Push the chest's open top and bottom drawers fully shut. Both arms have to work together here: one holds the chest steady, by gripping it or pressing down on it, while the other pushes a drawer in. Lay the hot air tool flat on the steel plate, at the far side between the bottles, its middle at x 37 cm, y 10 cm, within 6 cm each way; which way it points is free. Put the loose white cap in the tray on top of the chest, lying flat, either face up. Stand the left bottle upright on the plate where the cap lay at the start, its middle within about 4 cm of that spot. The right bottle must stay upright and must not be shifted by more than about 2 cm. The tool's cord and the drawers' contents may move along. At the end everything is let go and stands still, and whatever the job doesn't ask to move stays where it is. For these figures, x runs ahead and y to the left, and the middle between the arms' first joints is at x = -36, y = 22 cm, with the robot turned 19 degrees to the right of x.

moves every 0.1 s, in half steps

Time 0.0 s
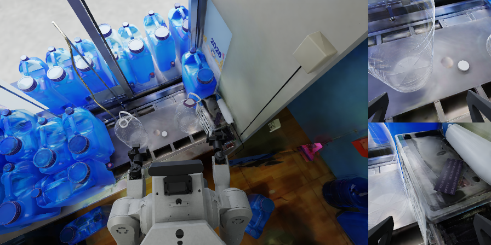C570 R551815346498538592600497504089e553802188 L423813318492562578600501509089e440795169

R480502501496490500500
R460502501494482500500
R444502502490472497495
R430500504488466497495
R430500506488466495494
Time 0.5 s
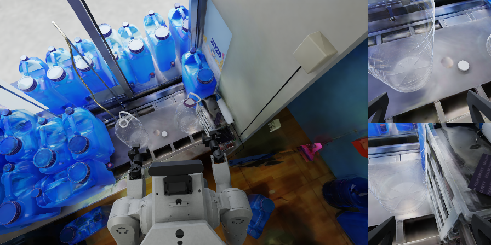C570 R539817345480547586597498524084e560802191 L423813318492562578600501509090e440795169

R431500508490468495500
R455498507494478498500
R458502505496480498500
R444510502494478498500
R440514500492476496500
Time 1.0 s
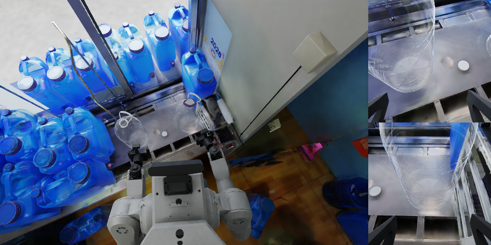C570 R523818345462552576590500544082e569804199 L423813318492562578600501509090e440795169

R440512504494478496492
R440514504496480494492
R438520504494482494500
R460512503496488496500
R458512503498488496500
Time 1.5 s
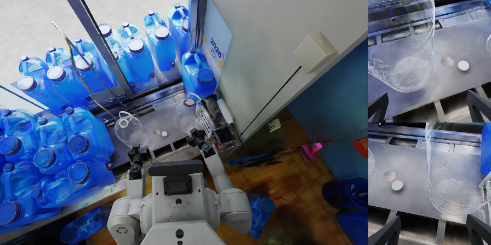C570 R508821345452557567582500558073e572806208 L423813318492562578600501509090e440795169

R448520501498486494500
R438528500496482494500
R456512503498488498500
R463514510498490496500
R453528507496488494500
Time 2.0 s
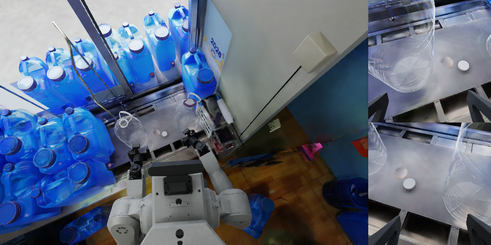C570 R496827344447560560574499567073e572807215 L423813318492562578600501509090e440795169

R437536506496484494500
R457518507498488498500
R469524514500492496495
R463540516498490496495
R453554515498488496500
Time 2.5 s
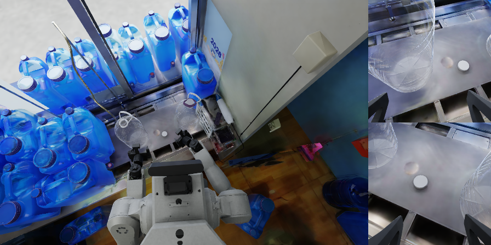C570 R484836345443564551567500575068e570809224 L423813318492562578600501509090e440795169

R463528512500492498500
R475532516500494498500
R471550518498492498500
R468566524498492496500
R479538519
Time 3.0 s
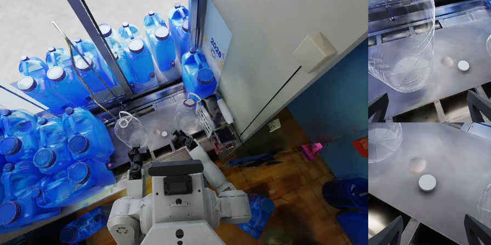C570 R476849348441567546562500579068e566810231 L423813318492562578600501509090e440795169

R479536515500496498500
R479542515500496498500
R483550519500496498500
R483538515502496498500
R487524513
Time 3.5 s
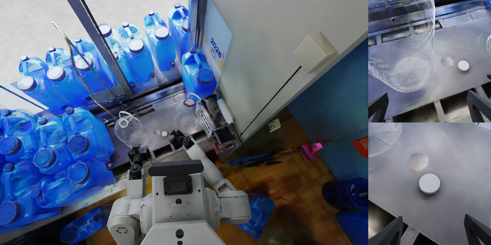C570 R472858350441567544559500581068e563811235 L423813318492562578600501509090e440795169

R489520509500498500500
R489516509
R491516509500498498500
R492514507
R492510507502496500500
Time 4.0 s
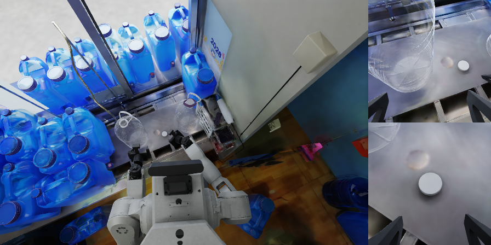C570 R470863351440568543558500581068e561811238 L423813318492562578600501509090e440795169

R494510508
R496512508
R496510508
R496504504
R496498504
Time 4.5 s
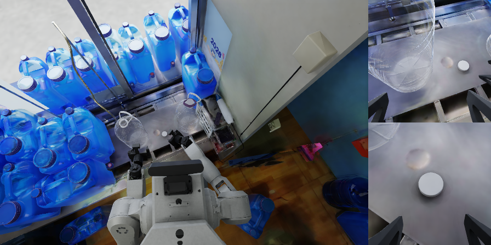C570 R469865352440568542557500582068e560811239 L423813318492562578600501509090e440795169

R498498504
hold
R500498504
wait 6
R481516509
R465534520
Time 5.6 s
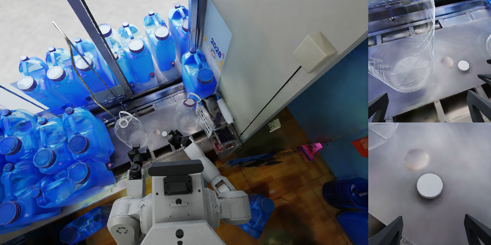C570 R469866353440567543557499582068e559811240 L423813318492562578600501509090e440795169

R450542529
R446540533
R464524526
R473520518
R477522517
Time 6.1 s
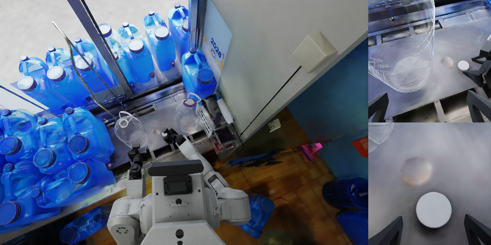C570 R458875359439567542557500582068e548811248 L423813318492562578600501509090e440795169

R477530517
R473524516
R483510513500500500466
R494502508500500500466
R500502500498500498480
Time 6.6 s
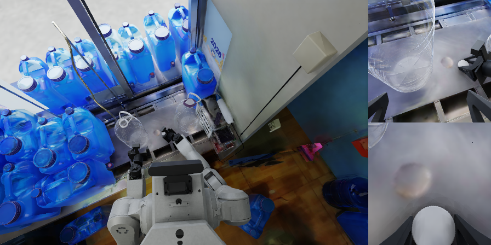C570 R454879362439567543557499582045e543810252 L423813318492562578600501509090e440795169

R502504498498500498490
R502504498500500500490
R502504496500500500490
R511486491
R517466487
R527444482
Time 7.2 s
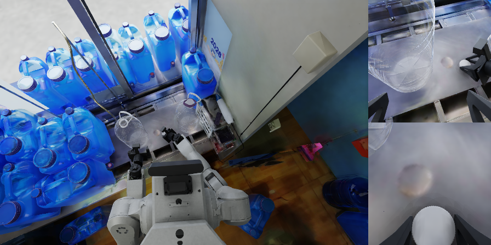C570 R455874361439567542557499582045e545810250 L423813318492562578600501509090e440795169

R533434478
R523458483
R513488491
R506508494
R504504496
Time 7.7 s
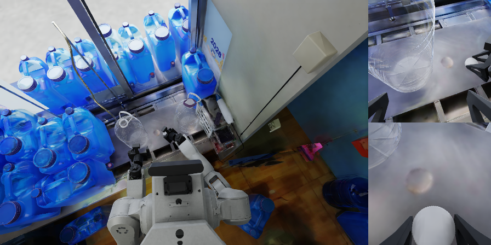C570 R458866358439567543556499583045e550811246 L423813318492562578600501509090e440795169

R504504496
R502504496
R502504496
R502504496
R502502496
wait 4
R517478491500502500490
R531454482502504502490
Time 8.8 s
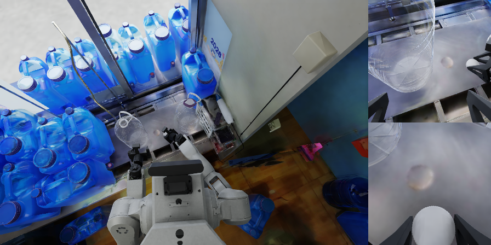C570 R459864357440567543557499582043e552811244 L423813318492562578600501509090e440795169

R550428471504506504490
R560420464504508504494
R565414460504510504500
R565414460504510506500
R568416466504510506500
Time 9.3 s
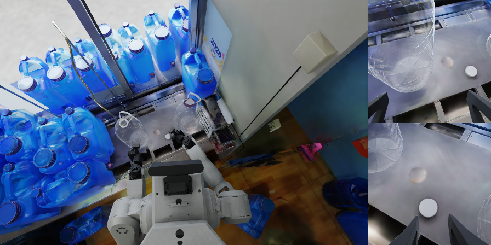C570 R474843349440563549563500578033e563811230 L423813318492562578600501509090e440795169

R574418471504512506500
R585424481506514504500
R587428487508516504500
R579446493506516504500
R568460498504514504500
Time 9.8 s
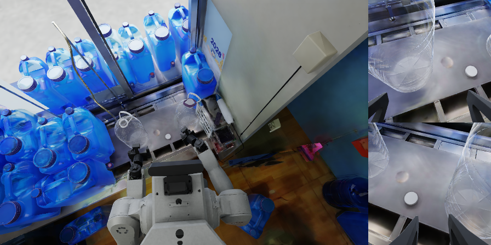C570 R495825348445558560573498568033e571808218 L423813318492562578600501509090e440795169

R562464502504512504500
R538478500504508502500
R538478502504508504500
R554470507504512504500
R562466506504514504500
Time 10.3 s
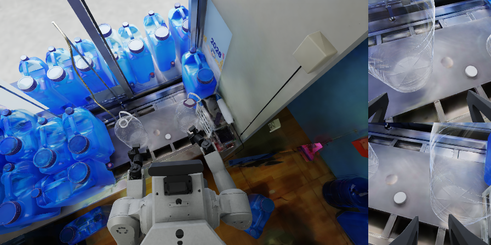C570 R508819349449555567579499561033e573807213 L423813318492562578600501509090e440795169

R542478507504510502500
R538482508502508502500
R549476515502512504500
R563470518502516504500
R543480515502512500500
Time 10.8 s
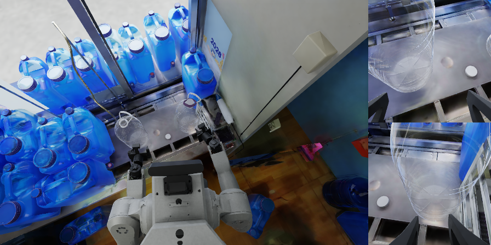C570 R522813353457552573586498552033e574806211 L423813318492562578600501509090e440795169

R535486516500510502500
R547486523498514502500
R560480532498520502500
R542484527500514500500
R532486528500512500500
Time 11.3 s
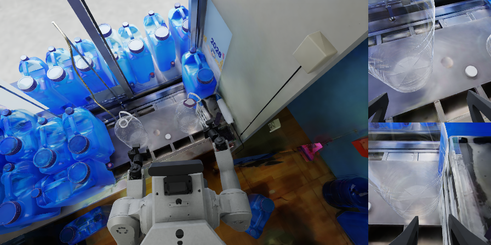C570 R534810358466554577591499541033e572807213 L423813318492562578600501509090e440795169

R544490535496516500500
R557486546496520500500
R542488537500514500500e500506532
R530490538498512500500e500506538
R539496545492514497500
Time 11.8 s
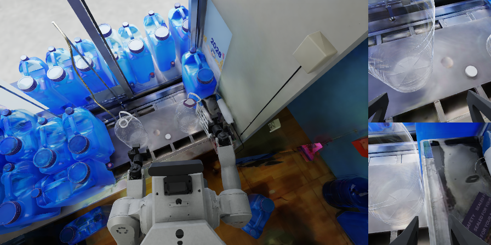C570 R544809366476557578596500529033e570809220 L423813318492562578600501509090e440795169

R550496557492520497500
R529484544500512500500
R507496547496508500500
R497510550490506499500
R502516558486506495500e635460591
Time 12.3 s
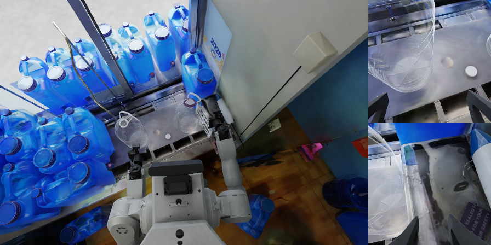C570 R546810375482561577598502521033e575808231 L423813318492562578600501509090e440795169

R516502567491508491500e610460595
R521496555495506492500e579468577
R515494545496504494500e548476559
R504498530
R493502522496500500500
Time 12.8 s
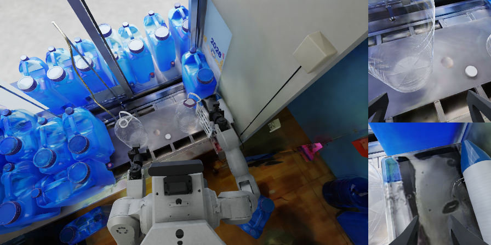C570 R549811385488566574599499517033e589802245 L423813318492562578600501509090e440795169

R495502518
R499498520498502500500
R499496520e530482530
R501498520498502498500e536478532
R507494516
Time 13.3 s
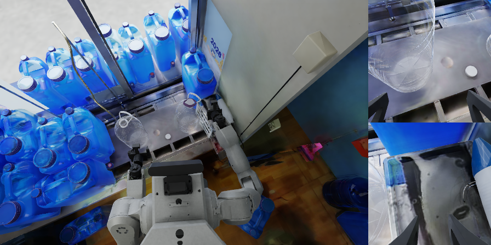C570 R547812388488568572598499517033e594800250 L423813318492562578600501509090e440795169

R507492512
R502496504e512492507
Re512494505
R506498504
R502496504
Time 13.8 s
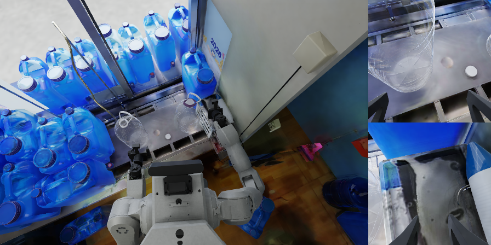C570 R548812388488568572599499517033e595798252 L423813318492562578600501509090e440795169

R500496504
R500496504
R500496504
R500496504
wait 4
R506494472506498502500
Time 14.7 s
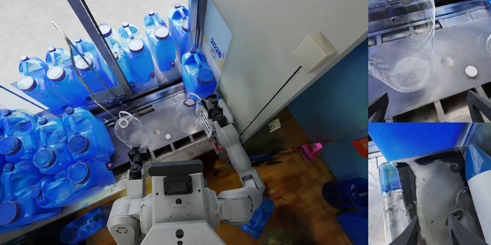C570 R548811389488567573599499516033e597798251 L423813318492562578600501509090e440795169

R512488445512496503500
R507496416510492501509e583462423
R508502412510490501509e593450426
R505490418512488501505e589446429
R481498423510484501507
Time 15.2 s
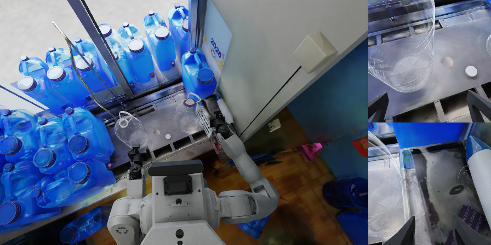C570 R548808372481558579597500523042e611791237 L423813318492562578600501509090e440795169

R460512431506480500507
R446508440506478500505
R464504462504486500500
R468506468504488500506
R452508463504484500506e516486493
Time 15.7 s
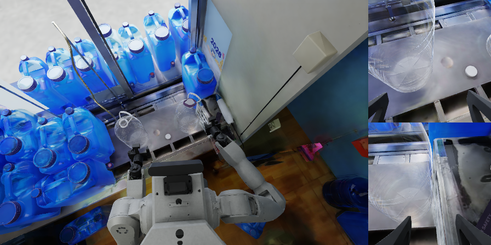C570 R538810361469554578593500536050e617786230 L423813318492562578600501509090e440795169

R445508456506480500500e516486495
R460506469504486500500
R463508476502488500505
R450514471502484498505
R438514466502482498500
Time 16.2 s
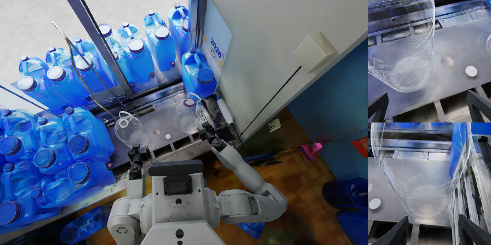C570 R525813353459553574587499549056e618785230 L423813318492562578600501509090e440795169

R457508475500488500500
R461506486500488500506
R449514483500486498506
R435520480500484496500
R455516483498490498500
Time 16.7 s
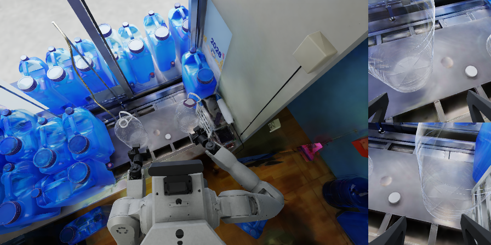C570 R511817346450554568580499560061e615787233 L423813318492562578600501509090e440795169

R461516489498490498500
R449522489496488496500
R439528490496486494500e464528524
R452516491496490498500
R458520495498492498500
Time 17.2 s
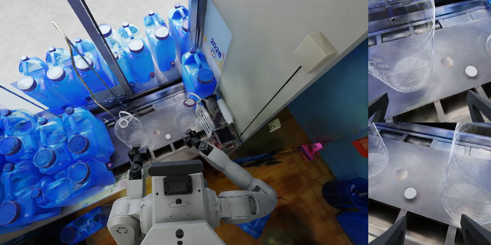C570 R500823343445557561574500567061e609792237 L423813318492562578600501509090e440795169

R450532491496488496500
R442538494496486494500
R458518497498490498500
R466526504498492498505
R464546504496490494505
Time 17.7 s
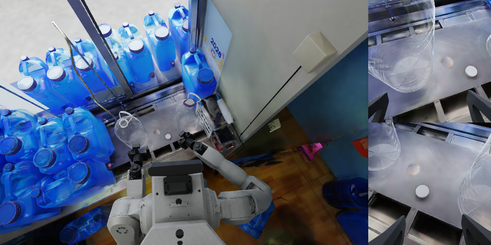C570 R490832341442561554568499574063e604795242 L423813318492562578600501509090e440795169

R457556507496490494500
R464530502498492498500
R475534508498494498500
R475554512498492496500
R473566520498494496500
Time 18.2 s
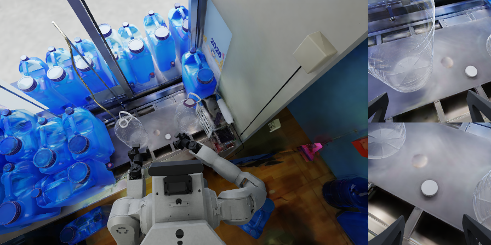C570 R482845342441565548562500578064e598798247 L423813318492562578600501509090e440795169

R479536517
R479536511498494498500
R483546511500494498500
R485552515500496496500
R485540513500496498500
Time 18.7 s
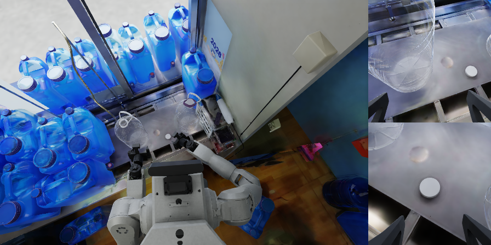C570 R478857345440567545560499580064e592800252 L423813318492562578600501509090e440795169

R488524507
R491518509
R494518508500498498500
R492518505
R492512503
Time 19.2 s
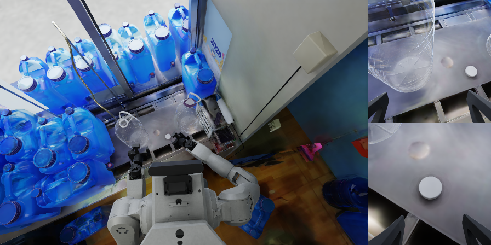C570 R476862346440567543558499581064e589801254 L423813318492562578600501509090e440795169

R492512503500498500500
R494514502
R494514506500498498500
R494508504
R494502502
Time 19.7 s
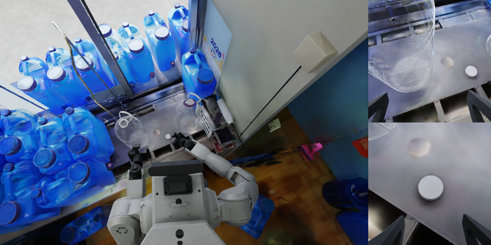C570 R475865347440568543558499582064e587802255 L423813318492562578600501509090e440795169

R496498500
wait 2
R483518509
R467536520
R454546527
R448544531
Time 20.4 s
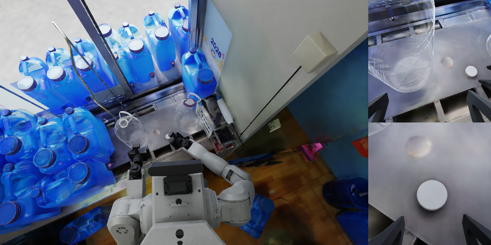C570 R470872351440568542557499582064e580803258 L423813318492562578600501509090e440795169

R458534529
R466528524
R473524518
R475522518
R483512509500498500470
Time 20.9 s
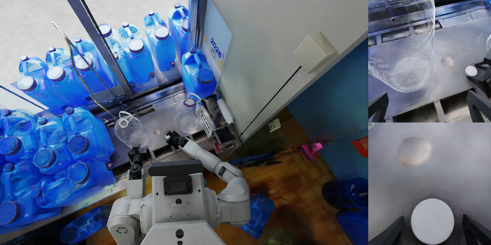C570 R463879355440568543557499582058e570805263 L423813318492562578600501509090e440795169

R490502503500498502470
R500500500500500500482
R500500500500500500490
R500502494500500500490
R502506494500500500490
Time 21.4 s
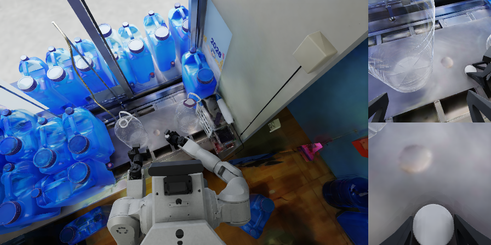C570 R461878356439567543557500582045e570805263 L423813318492562578600501509090e440795169

R502502496
R502502496
R502502498
R504504498498500498514
R502504498498500498508
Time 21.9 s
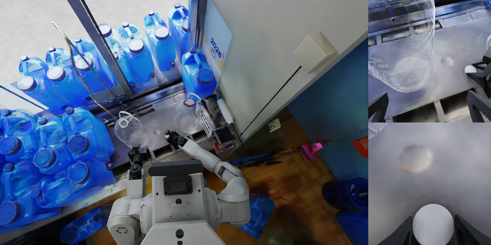C570 R462878356439567543557500582050e570805263 L423813318492562578600501509090e440795169

R502502498500500500505
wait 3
R502504498498500498500
R502508498
R500506500498500498482
R500504500498500498482
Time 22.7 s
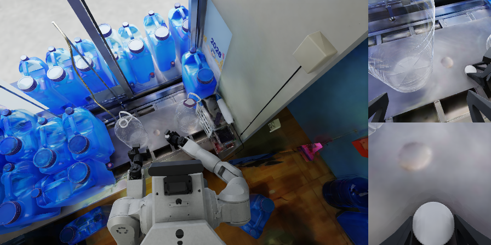C570 R462878356439567543557500582045e570805263 L423813318492562578600501509090e440795169

R498502500500498498490
R500502498500498498490
R500502498498500500490
R508484495
R515464489
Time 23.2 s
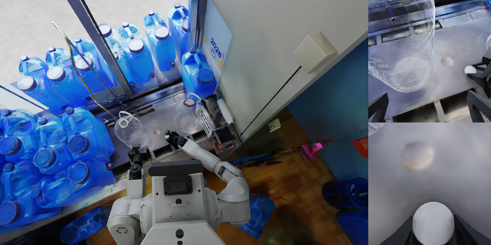C570 R462877355439568541556500583045e571805263 L423813318492562578600501509090e440795169

R525442482
R533430482
R525454492
R514486497
R502504498
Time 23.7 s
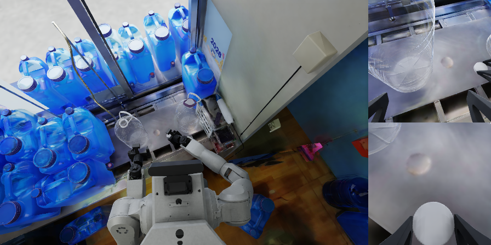C570 R466865353439567542557500582045e578803261 L423813318492562578600501509090e440795169

R500504496
R500502496
hold
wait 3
R512472495502502500490
R525446488504504502490
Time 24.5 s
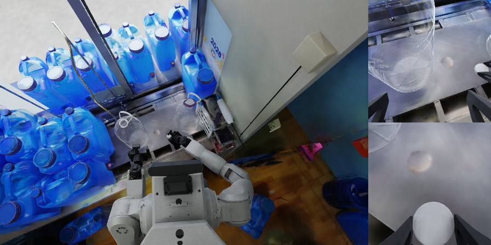C570 R467864351440568542557500582045e580803259 L423813318492562578600501509090e440795169

R538416476504506506490
R554404477504510504490
R560396476506512506490
R560400472506510506490
R570412474506512506490
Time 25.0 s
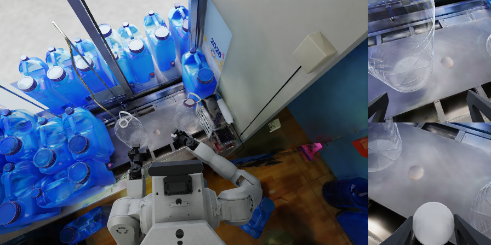C570 R480839347440562551565500576045e594799249 L423813318492562578600501509090e440795169

R581418483506514506490e558478442
R594428496506518504490
R598438496506520504490
R586454497506516504490
R570468496504514504490
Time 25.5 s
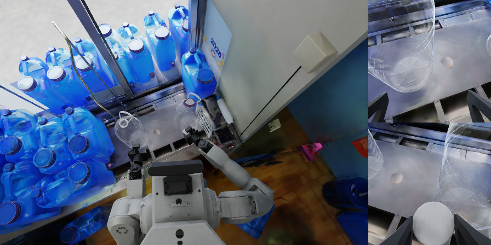C570 R502822348447556564576499565045e607794237 L423813318492562578600501509090e440795169

R566470502504514504490
R542480501502508502490
R544480505502508502490
R555474516504512502490
R567470516504516502490
